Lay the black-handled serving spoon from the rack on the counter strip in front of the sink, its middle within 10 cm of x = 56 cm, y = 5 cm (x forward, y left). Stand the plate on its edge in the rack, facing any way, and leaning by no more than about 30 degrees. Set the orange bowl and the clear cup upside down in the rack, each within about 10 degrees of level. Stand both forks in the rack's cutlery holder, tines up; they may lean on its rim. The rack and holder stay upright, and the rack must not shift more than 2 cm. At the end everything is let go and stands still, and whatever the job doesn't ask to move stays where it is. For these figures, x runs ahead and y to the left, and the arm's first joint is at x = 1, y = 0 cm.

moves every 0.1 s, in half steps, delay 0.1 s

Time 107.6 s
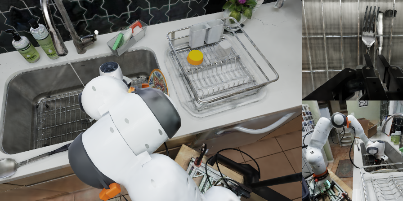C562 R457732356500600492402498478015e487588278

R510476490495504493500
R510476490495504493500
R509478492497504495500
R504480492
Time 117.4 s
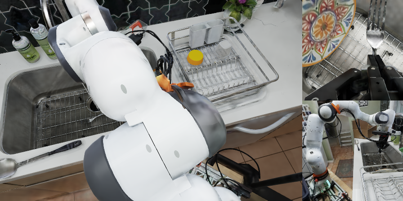C562 R474662362533592479437505423005e500575270

R601388583476448461495
R611406591478452457495
R617412592479452456495
R618412591479454456495
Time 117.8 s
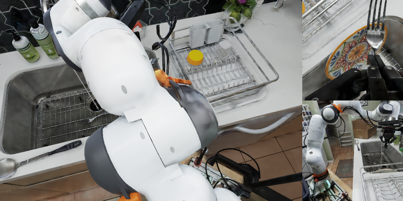C562 R492644372556581484461508408005e498578274

R619410588481454458495
R620412587482456459495
R622416589484458463495
R626430595486460466495
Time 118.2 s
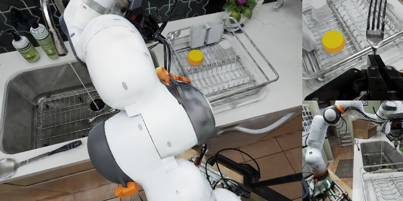C562 R512631385576564494486507401005e499580277

R633444598487460470495
R637462597489464474495
R639474596491466480495
R639486596494470485495
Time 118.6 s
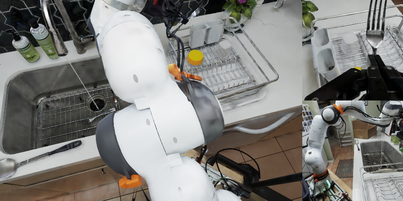C562 R534622399586550506506503400005e502580279

R639492596495472489495
R639500596496476491495
R637504600499478491495
R627508600499480491495
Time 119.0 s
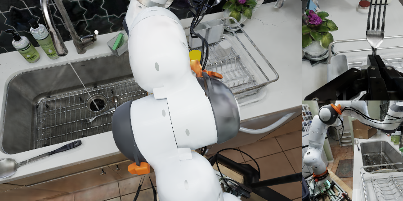C562 R556621413588545518519501402005e509580283

R616510598499482491495
R594504591499484491495
R578500585502486492495
R554494572502490492495
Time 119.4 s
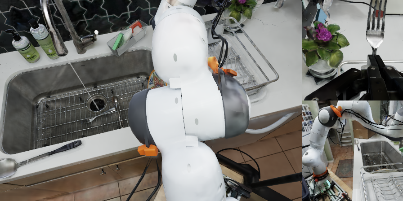C562 R576624424587542525527500404005e515583288

R536492560501492494495
R516490547501494494495
R503488537
R496490529
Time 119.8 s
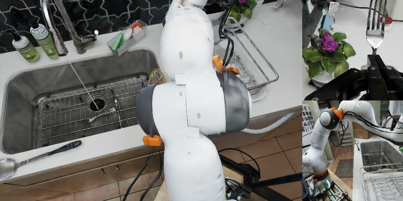C562 R582625429587540528531499405005e517586292

R495490525
R496490522
R496490522
R498492521
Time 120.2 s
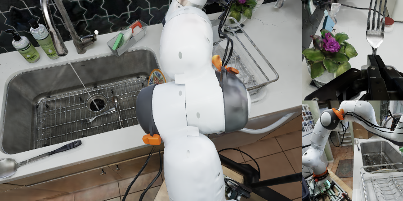C562 R582624430587540528531499405005e517587292

R499494516
R501498509
hold
hold
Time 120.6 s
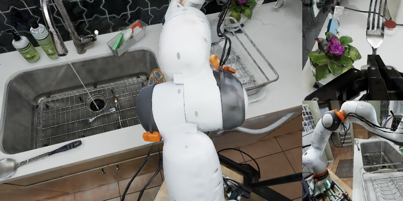C562 R582623433588538529532499405005e517589294

hold
R498500497
R498500497
R499500496
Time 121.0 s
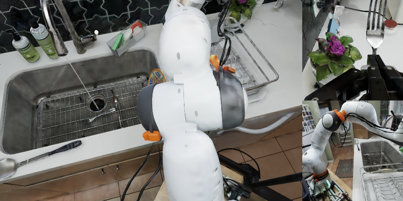C562 R582623433587539529532500405005e517589294

R499500496
R499500496
R499500496
R499500496
R499500496
R499500496
R499500496
R499500496
R499500496
R499500496
R497518495
R495536493
R493552493
R489564495
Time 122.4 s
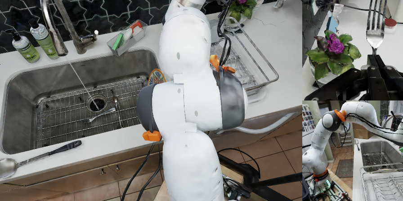C562 R582625432587540529532498405005e517589294

R487568499
R487570502
R489568505506498498495
R490566507507498495495
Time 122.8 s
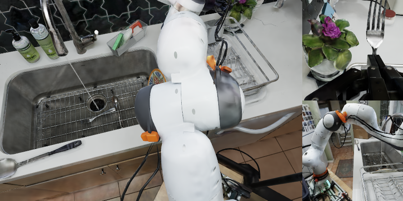C562 R581635430587542527531497405005e516590295

R493562507507496495495
R491560508507496495495
R493552507507496495495
R494542509508496494495
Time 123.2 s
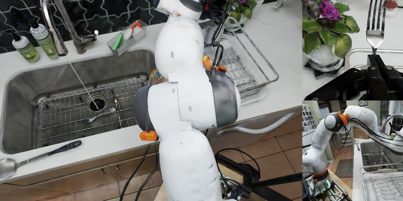C562 R580645430587542526530497405005e515592296

R495526511508496494495
R498514511508496494495
R498504511507496495495
R498502511507496495495
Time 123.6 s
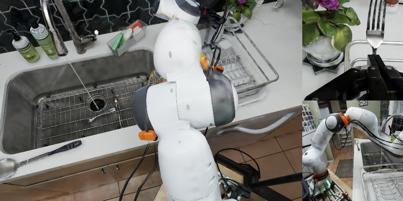C562 R579649429587542526530497405005e515593296

R498502511507496495514
R498502511507496495507
R500502510505498497506
R501502504
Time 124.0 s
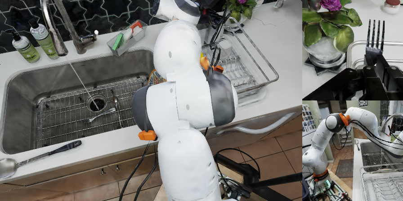C562 R579649430587540528531498405012e514593296

R501502504
hold
hold
hold
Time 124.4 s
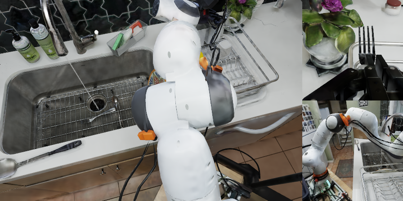C562 R579649431587539529532499405011e514593296

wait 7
R479492495
R459482487
R442468469
R434454450
R446438418
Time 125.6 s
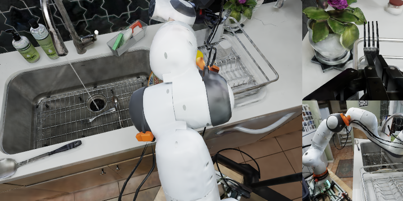C562 R574648431587539530533500406011e512592295

R461430393
R453440375496502508500
R436456364492500517500
R396482363489500527500
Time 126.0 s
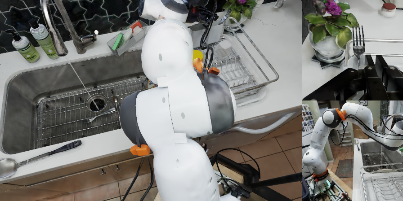C562 R566640423587539530533500405011e510584288

R364502363484498533500
R339522365483498539500
R330530369481498542500
R332530373478496542500
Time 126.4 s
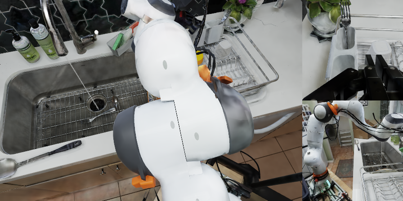C562 R546639409580552530534501406011e510574275

R336528375478496542500
R339526378477494540506
R340524380477494540506
R340522380477494540505
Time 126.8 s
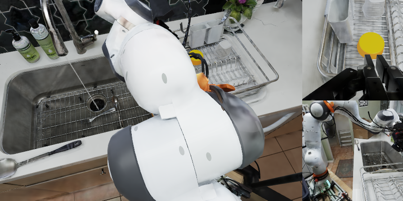C562 R520645396568569527535502406015e510570267

R341522381477494540500
R342522383477492537500
R345524383477492537500
R349540386479492536500
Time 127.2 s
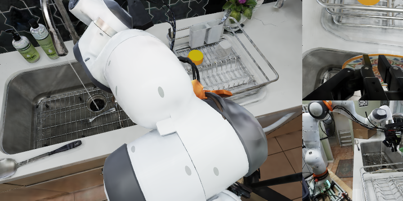C562 R494649384552583522537502407018e509568263

R353554388479492536500
R367582398479494534500
R376604411484494533500
R401632427487496526500
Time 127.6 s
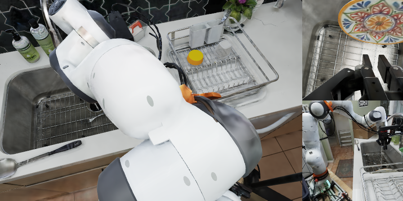C562 R471659371536592516540500408018e507568261

R420654443489496522500
R443672456490496517500
R460680467491498516500
R469682473494498512500
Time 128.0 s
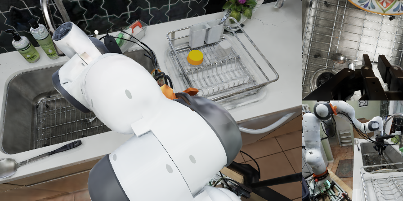C562 R459681364526596512542500409018e503571264

R471680476494498512500
R460660477494498509500
R449640475494498509500
R430610473496500508500
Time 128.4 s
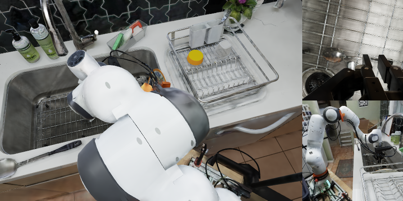C562 R455709362522597511543500410018e495578272

R415586471496500508500
R397562474496500505500
R387546473
R385536474
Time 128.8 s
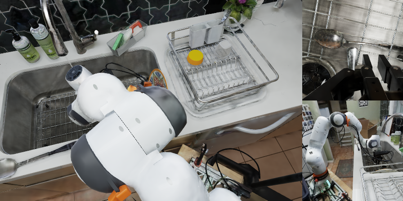C562 R445723358520598510544500410018e488586277

R390532471
R415524476
R435518479
R461506486
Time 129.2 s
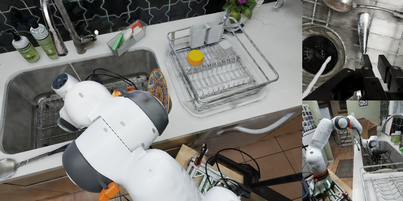C562 R430729355518598511544502410018e482593278

R480498489
R490492490
R497490488
R497488488
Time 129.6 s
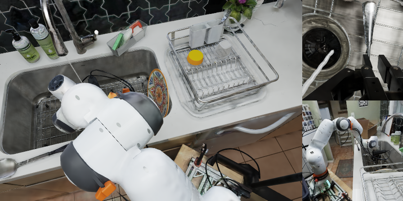C562 R427731355518598511544502410018e480595279

R497490485
R497490488
R498492489
R499494491
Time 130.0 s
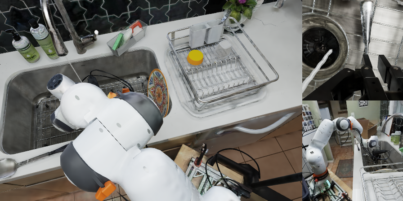C562 R427730354519598509543500410018e480595279

R501494494
R502494496
R502494499
R502496499
R502496499
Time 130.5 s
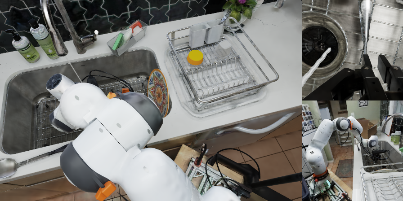C562 R426730354519598509543500410018e480595279

hold
hold
R503500498
R503502498
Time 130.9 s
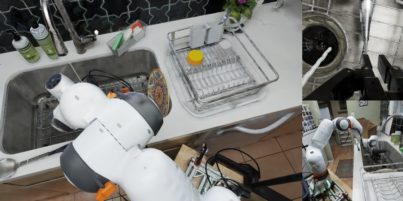C562 R426729354519598509544499410018e480595279

R503502498
R503502498
hold
hold
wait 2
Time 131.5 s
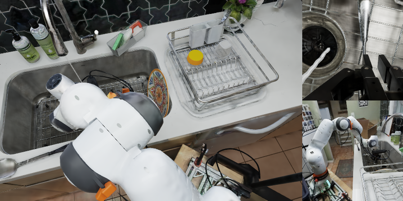C562 R427730353519598508544499410018e480595279

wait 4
R496518505501498502500
R494534509501496502500
R492544513501494502500
R489552515501494502500
R490552517
R488548518
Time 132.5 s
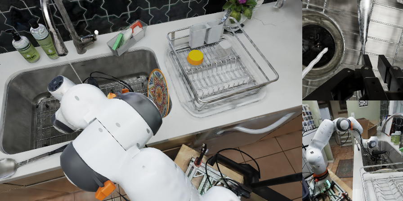C562 R427733353519598508545499411018e479596279

R488540521
R486536522
R486528522
R486524522
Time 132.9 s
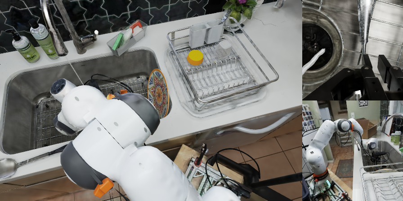C562 R427737352519598508546498411018e478598280

R488520521
R488516521
R488516521
R489516520
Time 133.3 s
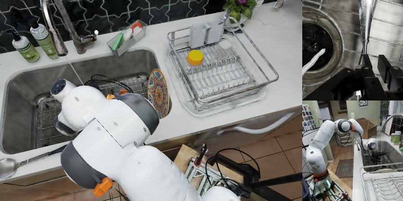C562 R427738353519598508546499411018e478599280

R491516518503498501481
R495514513503498501481
R498508511502498499485
R502502506502498499494
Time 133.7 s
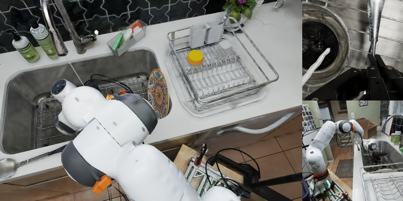C562 R425739355518598509546500411005e477601281

R503500501502500499495
R503500498499500498495
R505500497499500498495
R504500495
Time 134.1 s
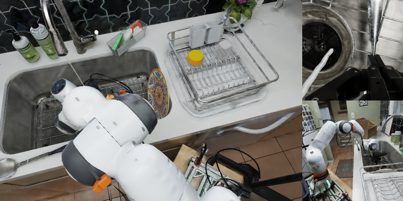C562 R425739355518598510547500412004e477602282

R504502495
R502502496
R502502496
R502502496
R502500496
R502500496
R502500496
R502500496
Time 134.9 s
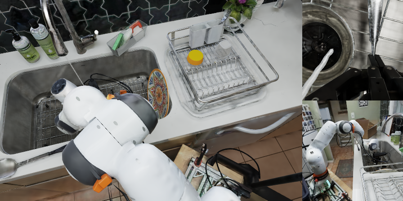C562 R425739356518598510547500412004e477602282

R502500496
R502500496
hold
hold
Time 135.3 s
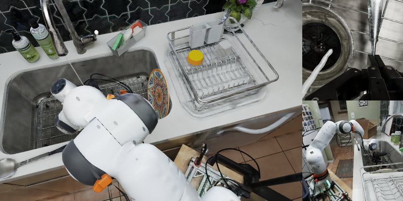C562 R425739355518598509547500412004e477601282

R501484497
R501466497
R510450500
R519434504
R552420513
R585412514
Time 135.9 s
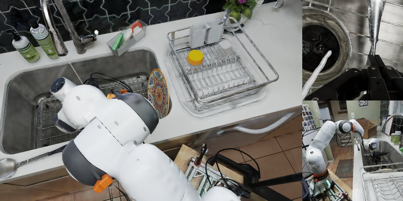C562 R427737356520598509546499411004e479600282

R618404516502502503495
R638396517502504503495
R633378513502518503495
R619362508503532505495
